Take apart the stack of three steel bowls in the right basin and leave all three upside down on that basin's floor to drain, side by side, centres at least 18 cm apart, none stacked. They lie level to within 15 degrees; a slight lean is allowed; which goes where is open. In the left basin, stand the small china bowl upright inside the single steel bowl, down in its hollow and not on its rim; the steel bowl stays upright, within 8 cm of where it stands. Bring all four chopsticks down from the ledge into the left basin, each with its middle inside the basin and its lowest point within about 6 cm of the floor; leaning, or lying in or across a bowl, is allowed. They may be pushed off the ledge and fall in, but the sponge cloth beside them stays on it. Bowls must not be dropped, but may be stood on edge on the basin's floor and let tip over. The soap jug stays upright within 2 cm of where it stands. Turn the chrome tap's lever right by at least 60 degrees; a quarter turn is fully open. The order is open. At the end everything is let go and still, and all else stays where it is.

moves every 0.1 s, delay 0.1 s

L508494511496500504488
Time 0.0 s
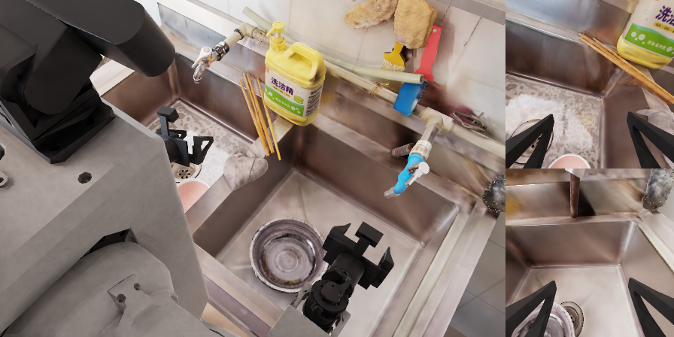C555 R559695343557534575579501439089e455686221 L463699416558538572582472450089e385686280

L515490522491500507488
L520480530492500506493e514521553
L512483527494505507492e490518561
L502495520495512511492
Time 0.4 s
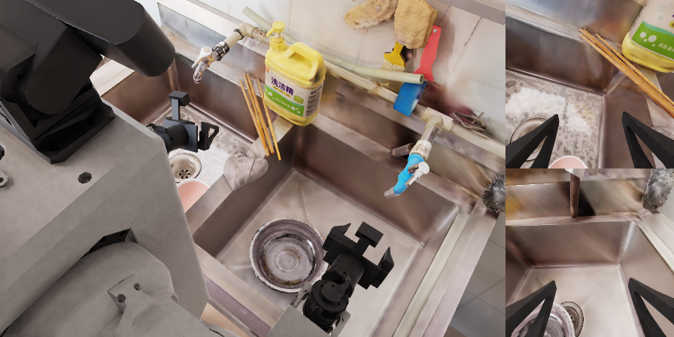C555 R559695343557534575579501439089e455686221 L469696422555551566583472452075e388690291

L485508512497515512492
L480512505499516510500
L476518497499517510495e425487543
L472523494499519511500e416479546
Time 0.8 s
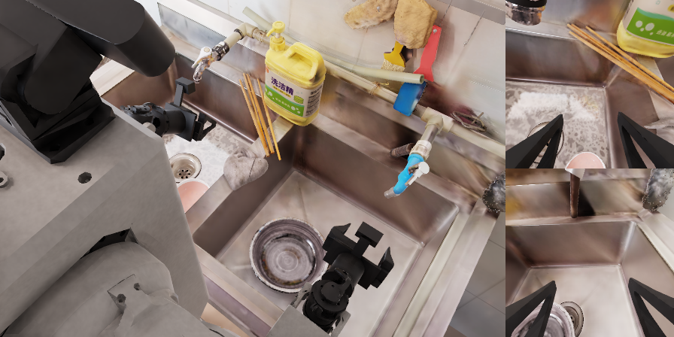C555 R559695343557534575579501439089e455686221 L466697426560559554576481437065e375692310

L471525493499521512495e411471552
L470525491499524513500e408462559
L469526490499527514495e407454566
L468526490499529515500e408445574
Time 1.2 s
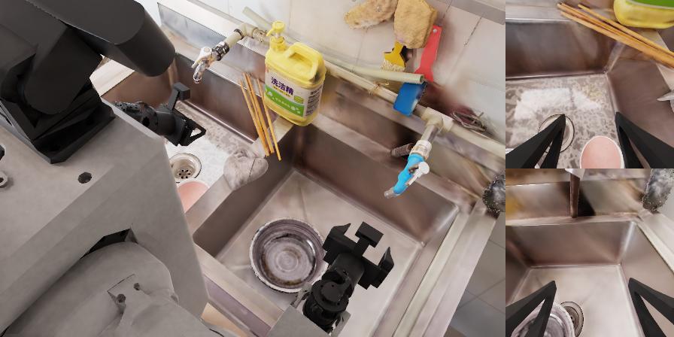C555 R559695343557534575579501439089e455686221 L461702424562565544566487426059e356687321

L468526490499531517500e412438581
L468526489498533518500e416430589
L468526488498534520500e422423596
L468526488497535521500e430417602
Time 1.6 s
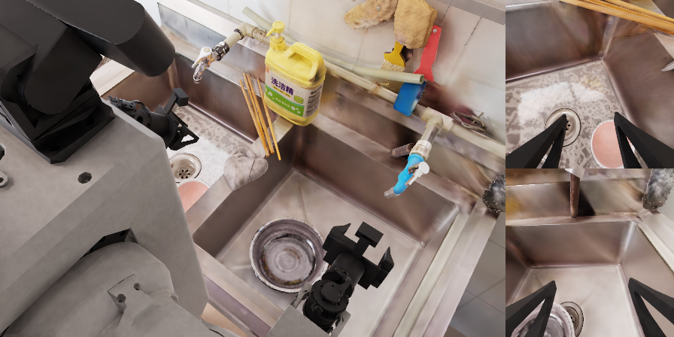C555 R559695343557534575579501439089e455686221 L457706422563570532552492415057e341679334

L469525488497537522494e439412607
L469524489496538524494e448408611
L470522490496539525500e459406614
L470519493497540526500e471406615
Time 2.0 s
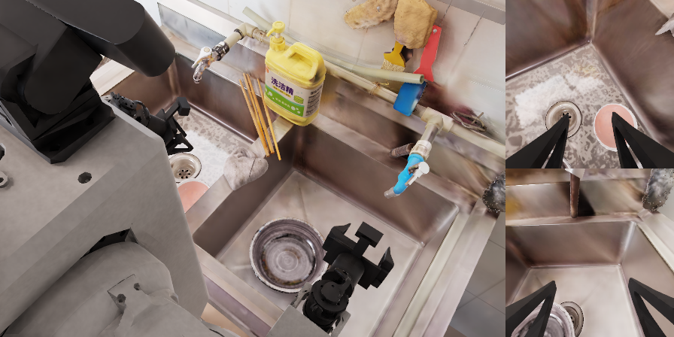C555 R559695343557534575579501439089e455686221 L454710418561577518535494407052e331668349

L470518495497540527500e481408612
L468517497497540528500e491413607
L467515500497539529500e501420599
L466512505498538529500e508430589
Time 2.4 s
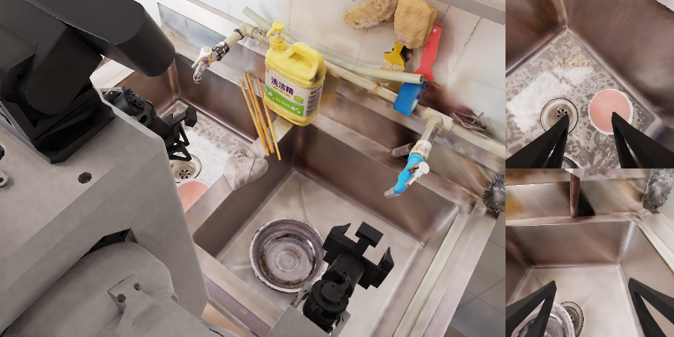C555 R559695343557534575579501439089e455686221 L454714413555584503514494401052e327657365

L467510507498536528494e515440579
L467510506498536528494e520449571
L468510505498537529500e525457565
L469510506498537529500e530464560
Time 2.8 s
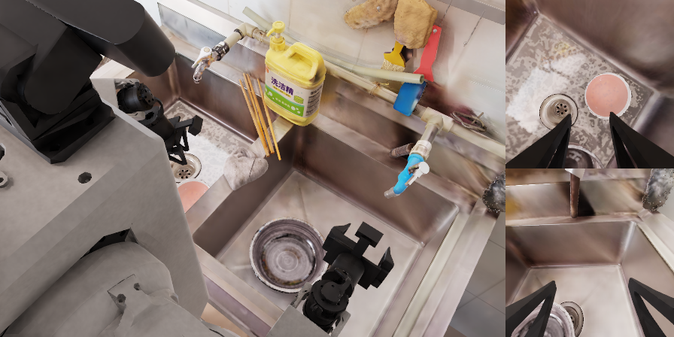C555 R559695343557534575579501439089e455686221 L452717410540591489489493401046e330647381

L472507508499531526500e526469550
L474504511500525522500e522473541
L477501512500520518500e517477533
L481499513501514514500e513482525
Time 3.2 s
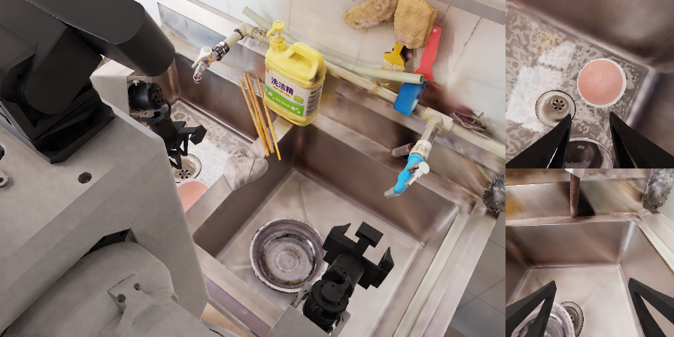C555 R559695343557534575579501439089e455686221 L449719409524595481471488405046e334643389

L487498514501509510500e509486518
L494496512501504505500e505492510
L501495510
L501498504
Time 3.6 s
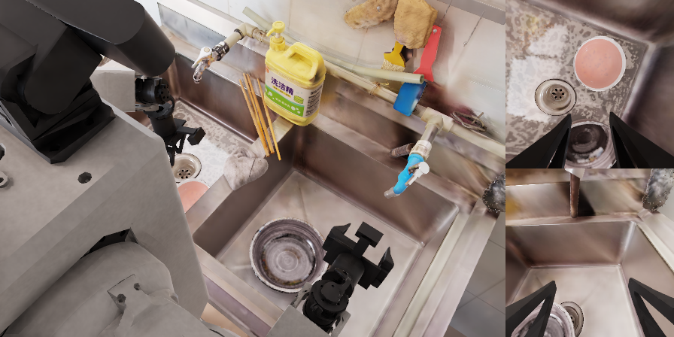C555 R559695343557534575579501439089e455686221 L445719412512597480463485408046e337639395

hold
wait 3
L509513498500500498495
L517526497499500496495
L520531495498500495500
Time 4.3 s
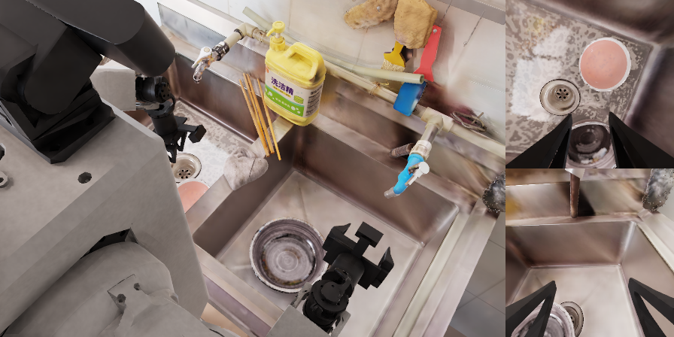C555 R559695343557534575579501439089e455686221 L446721414514597481463487408043e338641395

L521531492498500495500
L521530495499499496500
L519527496499499496500
L515525495499500497500
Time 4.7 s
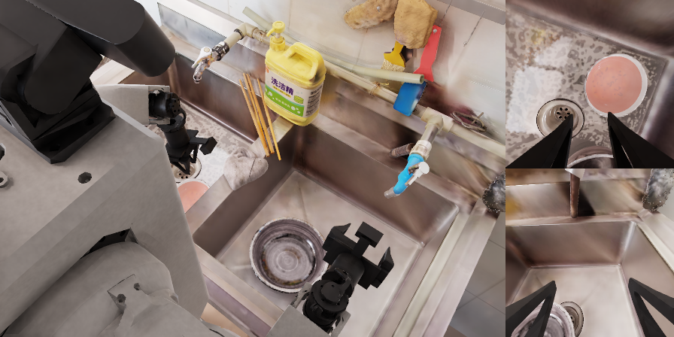C555 R559695343557534575579501439089e455686221 L453732412519596479462488408041e344649392

L510522495
L507519498
L505513499499499499500
L504510500
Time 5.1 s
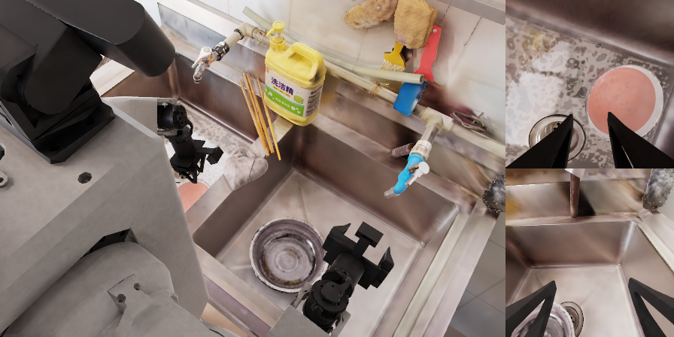C555 R559695343557534575579501439089e455686221 L458741411522595478462488408041e348656390

L502510499
L502509499
L502508499
L501508499
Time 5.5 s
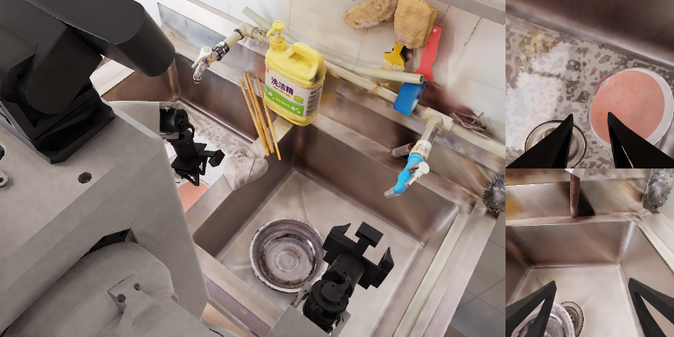C555 R559695343557534575579501439089e455686221 L459745411523595478463488408041e350658389

L501508499
L502507499
L501504499501500500460
L501502500501500500460
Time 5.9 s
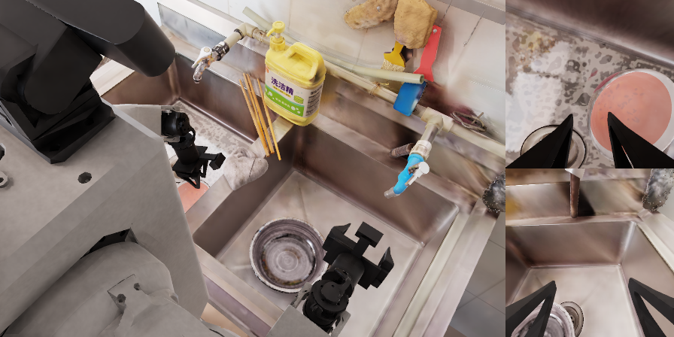C555 R559695343557534575579501439089e455686221 L459747410523595478463487408041e350659388

L500501500500500500474
L500500500500500500494
L501499500500500500495
L501500500500500500495
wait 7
L494479503500504500495
L488459506500508500495
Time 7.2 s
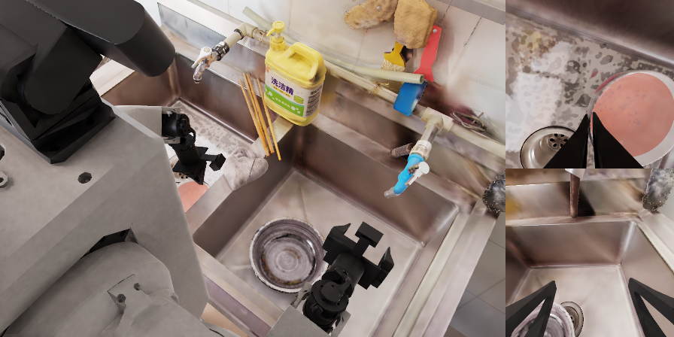C555 R559695343557534575579501439089e455686221 L459748410523595479463488408005e351659388

L479450513500513500495
L476451527503514499495
L470468527502515500495
L467482522501516500495
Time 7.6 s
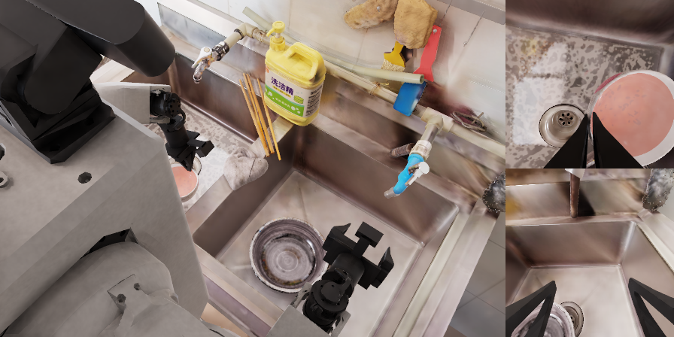C555 R559695343557534575579501439089e455686221 L451731413518595474446488417005e344648394

L476493514501510501495
L475497514501510501495
L471499514499514500495
L477498514500510500495
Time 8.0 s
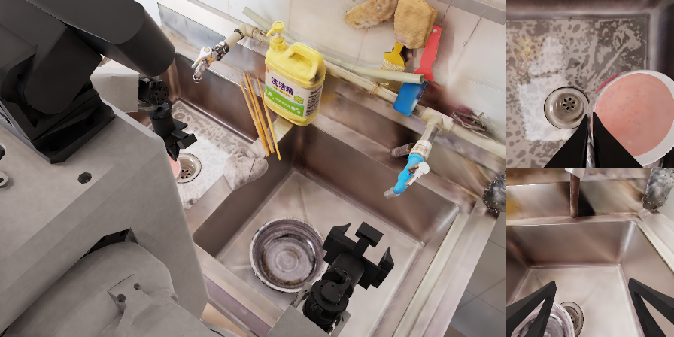C555 R559695343557534575579501439089e455686221 L441729418513595470431488429005e340640396

L475497519501509501495
L477496517501511500495
L478497516501510500495
L485498510500506501495
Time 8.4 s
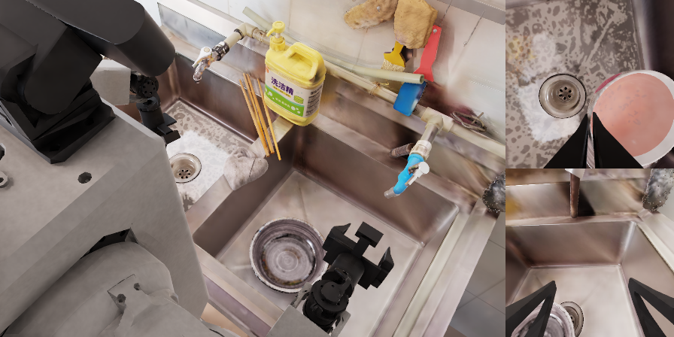C555 R559695343557534575579501439089e455686221 L432729424509595469421488440005e337636397

L487498508500505501495
L489497508500505500495
L488498508500505500495
L488498508501504501495
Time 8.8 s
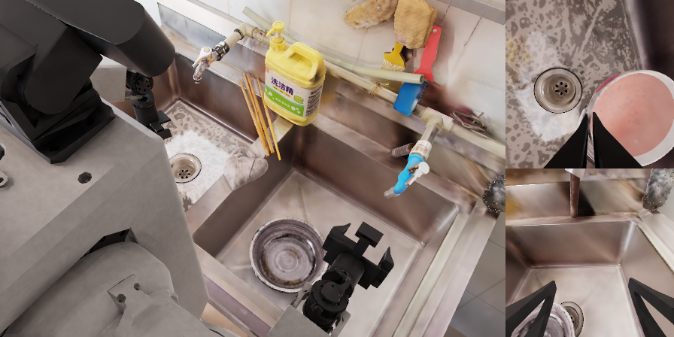C555 R559695343557534575579501439089e455686221 L428729426506595468417488446005e336634397

L490498507501504501495
L492497506500504500495
L493497506500503500495
L491498506500503500495
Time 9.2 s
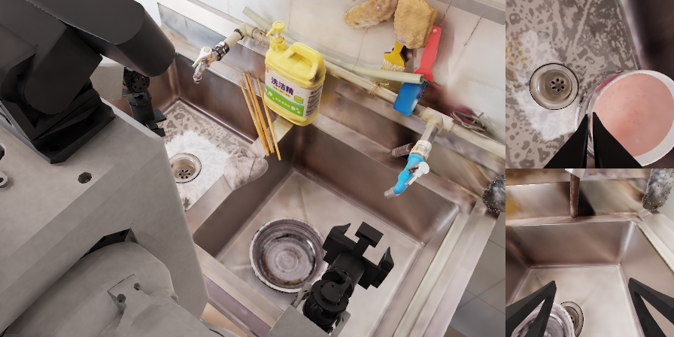C555 R559695343557534575579501439089e455686221 L425729428504595468413488451005e335633397

L492498506
L495498504
L497498502
L498498502
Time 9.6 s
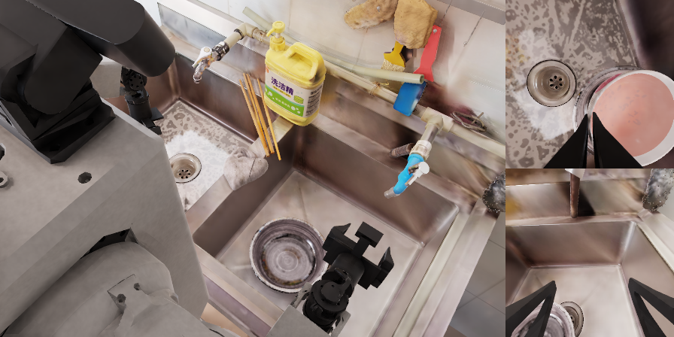C555 R559695343557534575579501439089e455686221 L422729429504595468412488453005e335632397

L498498502e499503498
L499498502
hold
L498502497
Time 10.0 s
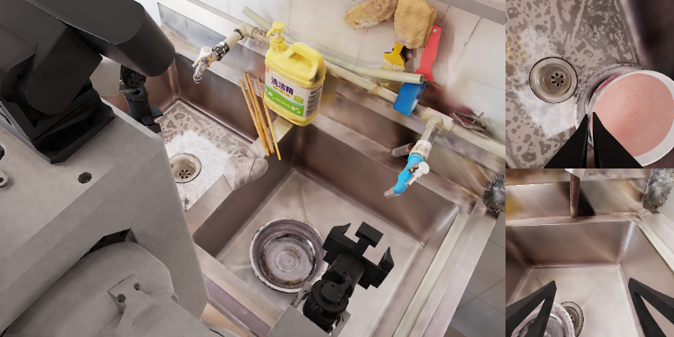C555 R559695343557534575579501439089e455686221 L422727431504595469412488453005e334632397

hold
L501498502
L501499501
hold
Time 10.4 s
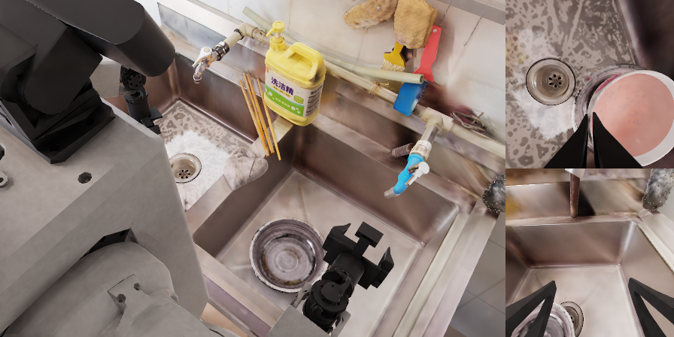C555 R559695343557534575579501439089e455686221 L422728430503595468412487453005e334633397

hold
hold
L489509502
L478519504
L471525504
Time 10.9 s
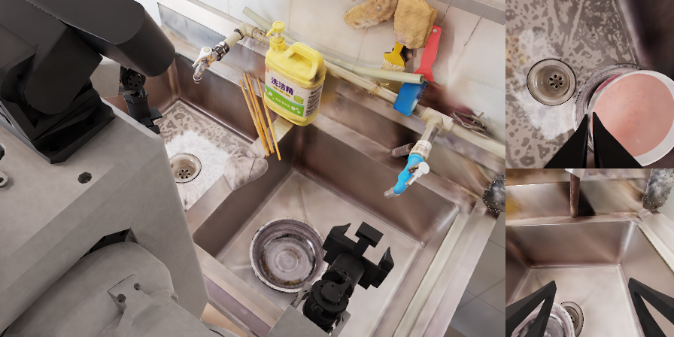C555 R559695343557534575579501439089e455686221 L421729431504595468412489454005e334633396

L476518502
L486517500
L493518500
L496518502
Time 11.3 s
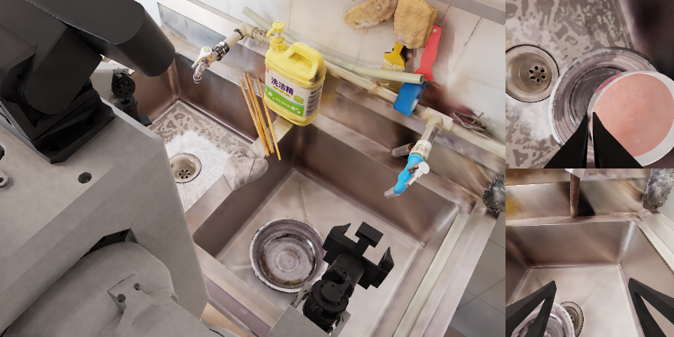C555 R559695343557534575579501439089e455686221 L412736431502595468412487454005e332632395

L495516499
L496513499
L497508498
L499507499
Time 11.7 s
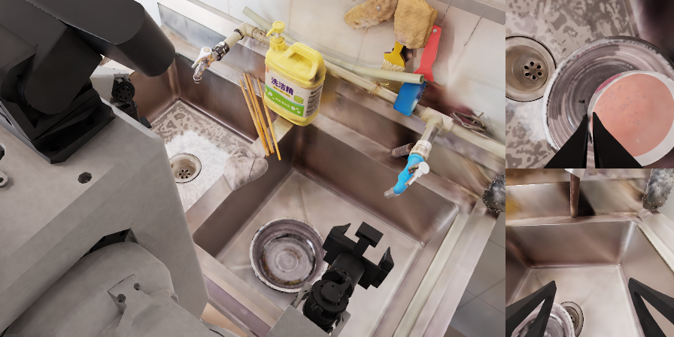C555 R559695343557534575579501439089e455686221 L411742432503595468412487454005e333635394

L500508500
L500509500
L500509499
L500509498
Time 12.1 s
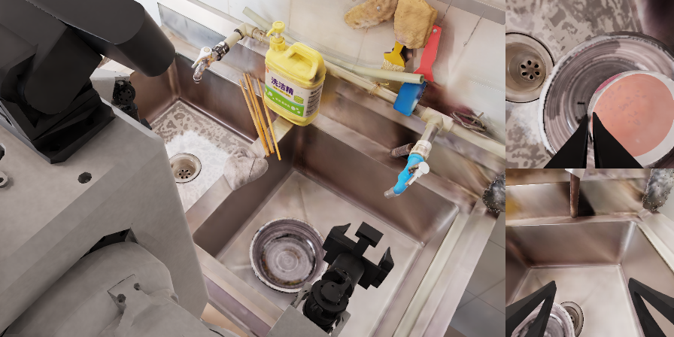C555 R559695343557534575579501439089e455686221 L411744433503595469412488453005e334636394

L500507499
L500504499500500500530
L500502499500500500530
L500501499500500500523
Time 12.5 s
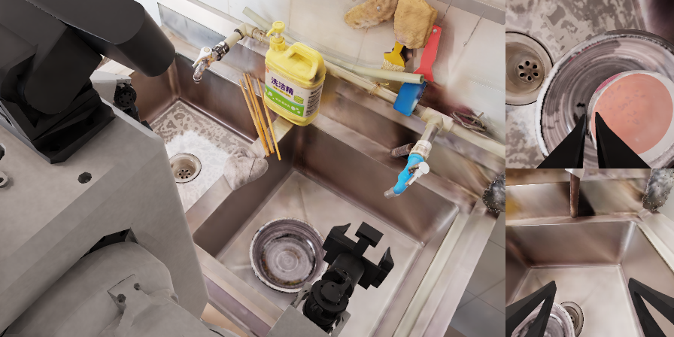C555 R559695343557534575579501439089e455686221 L411746432503595469412488454021e335638394

L500501500500500500505
hold
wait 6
L499477502
L499453505
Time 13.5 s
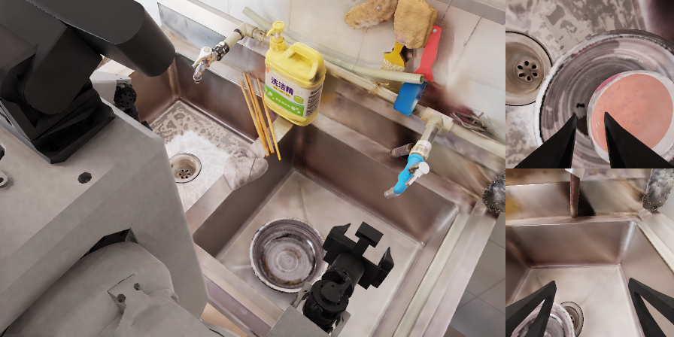C555 R559695343557534575579501439089e455686221 L411746432503595468412487454033e334636394

L507441503503501500500
L516440506507502501500
L527447493507504501509
L536454484507504500509
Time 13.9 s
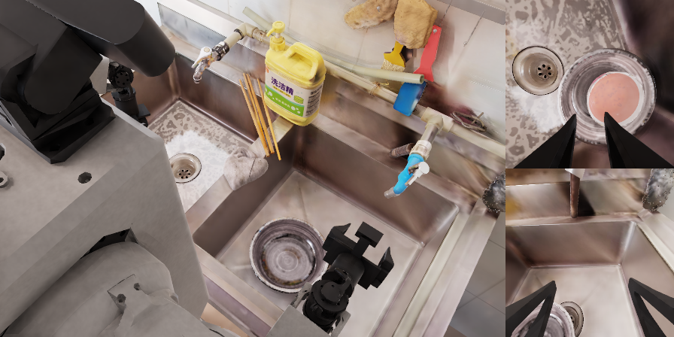C555 R559695343557534575579501439089e455686221 L413727432501596471412487455033e330627396

L538456481507504500511
L538456482507505500507
L542455485508505499509
L546457485509504499507
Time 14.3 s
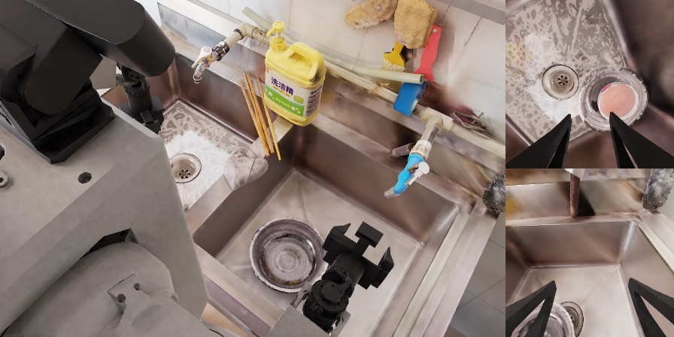C555 R559695343557534575579501439089e455686221 L428709424498598481409490460047e332626398

L549462484509505499509e526522510
L553466484508505499507
L549475486506504499509
L543481488506504499506
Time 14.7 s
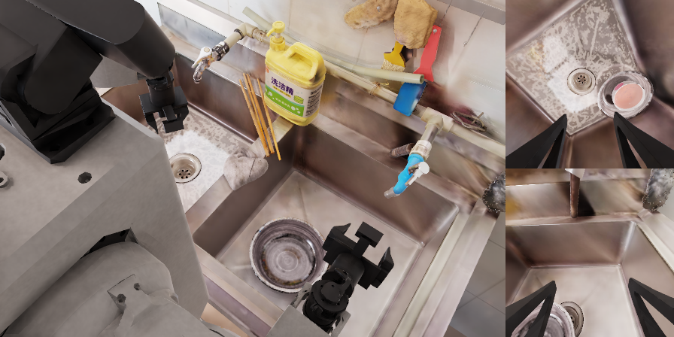C555 R559695343557534575579501439089e455686221 L446695418496600493407494465058e342633402

L538484490506504499500
L526489494503502499500e521498514
L527488494503502499506e523494516
L530484498505502500506
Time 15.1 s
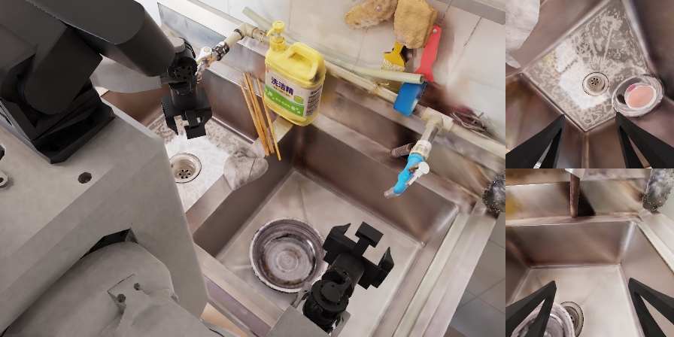C555 R559695343557534575579501439089e455686221 L458691414495600499405495470062e354639406

L539479499507503499500
L531486495504502498500
L528493493503502499505e527491515
L530495496504502501505e531486518
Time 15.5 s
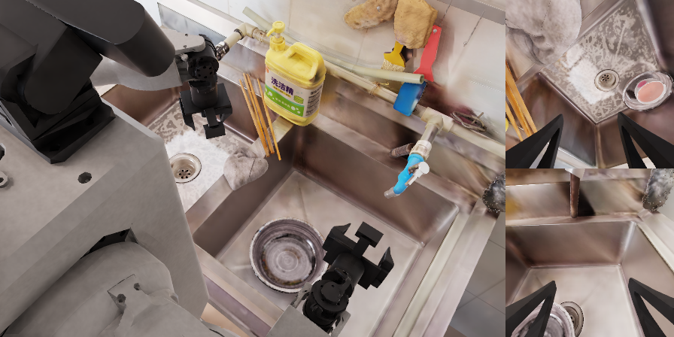C555 R559695343557534575579501439089e455686221 L470686412496600506404498473066e365639411

L541489500506503500500e543486520
L539483503506502498500e537486518
L539488504506502498500e537488515
L538497507505502499500
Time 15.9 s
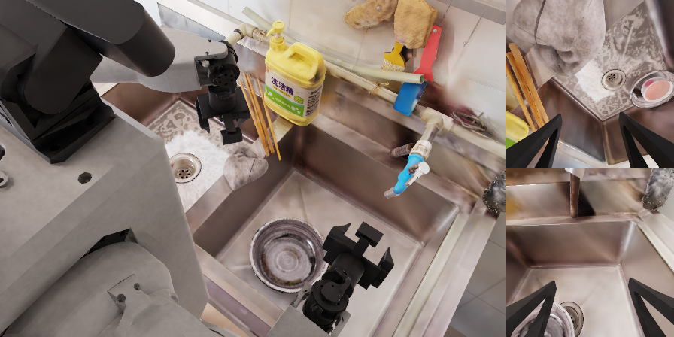C555 R559695343557534575579501439089e455686221 L481685411495599512403498476069e376636416

L537501509504502500500
L527501503e527489509
L521502501502501500500e521484509
L520498508503500499500
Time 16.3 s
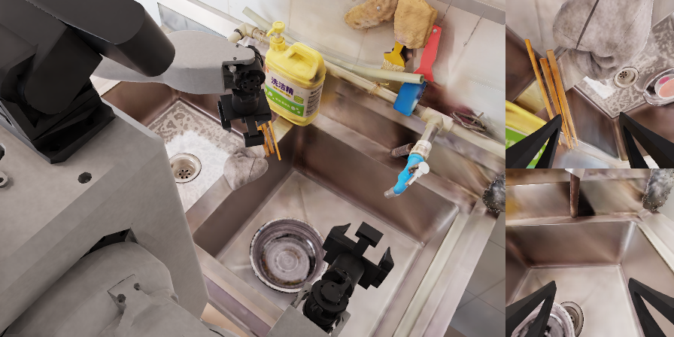C555 R559695343557534575579501439089e455686221 L492687412494599515402497479069e388634419

L522496512503500498500
L517500505e516487506
L513501502501501500500e513484507
L510498505
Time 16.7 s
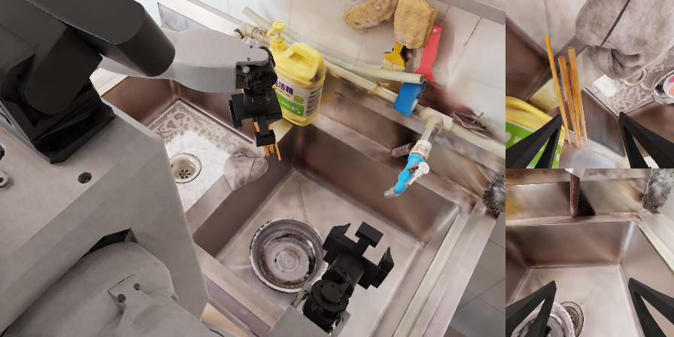C555 R559695343557534575579501439089e455686221 L498688415495598518402499479069e394630420

L512493507502499498500
L510498503e509487505
L508500502e509485506
L508497504502500500500
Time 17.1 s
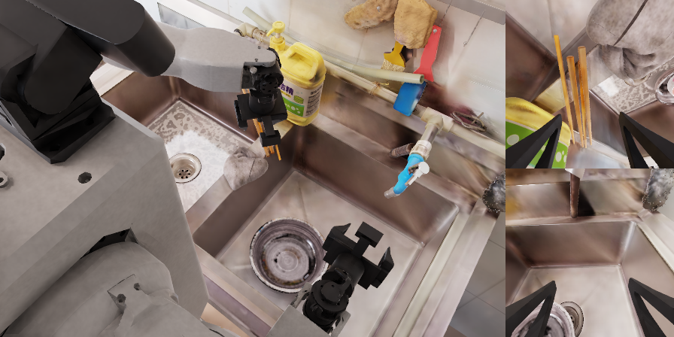C555 R559695343557534575579501439089e455686221 L501690415494598519402498480069e397626422

L510493505
L505497502
L502499501e501494502
Le501494502
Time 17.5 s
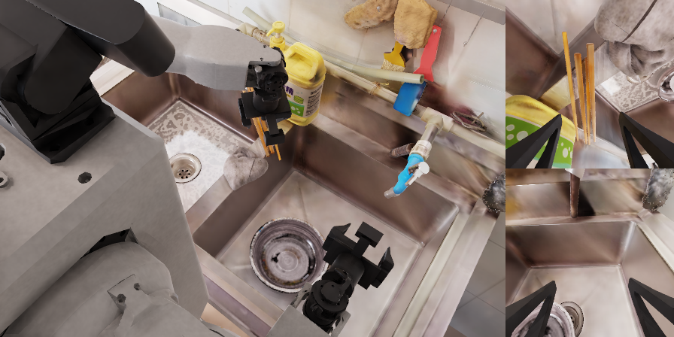C555 R559695343557534575579501439089e455686221 L503688417495598521402499480069e400624423

L500498501
L502496502
hold
hold
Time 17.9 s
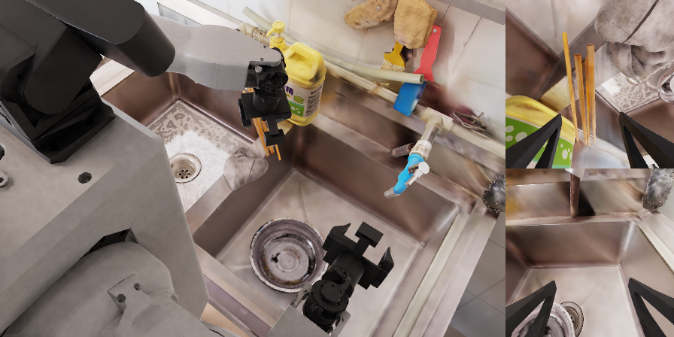C555 R559695343557534575579501439089e455686221 L503688417495598520402499480069e400623423

hold
hold
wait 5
L503511503500500500496
L506520506
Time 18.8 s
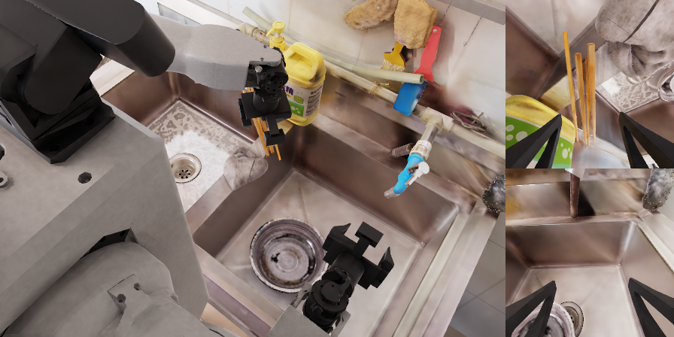C555 R559695343557534575579501439089e455686221 L504689417495598521402500479069e400623423

L506523506
L503522501
L502518500
L502514501
